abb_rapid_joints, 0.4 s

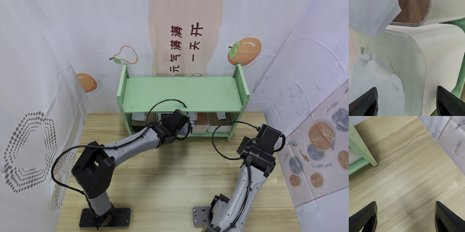R joints -34 51 58 -59 0 0, 199 -362 232, 50 -34 -79, -55 -83 1, 63. L joints -47 100 74 -27 -33 55, 369 -33 165, 74 -1 -67, -67 0 -74, 61. Camera -135 -37 951, 57 -2 -82, -2 -100 1
T_ROB_R: MoveAbsJ [-33.5,51.2,57.5,-58.8,0.1,-0.2], vmax, fine, tool0;
T_ROB_R: g_MoveTo 63.2;
T_ROB_L: MoveAbsJ [-46.9,100.3,74.2,-26.6,-32.6,54.6], vmax, fine, tool0;
T_ROB_L: g_MoveTo 61.5;

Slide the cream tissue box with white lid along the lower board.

T_ROB_R: g_MoveTo 63.8;
T_ROB_L: MoveAbsJ [-51.5,95.4,70.9,-33.5,-36.8,47.1], vmax, fine, tool0;
T_ROB_L: g_MoveTo 69.1;
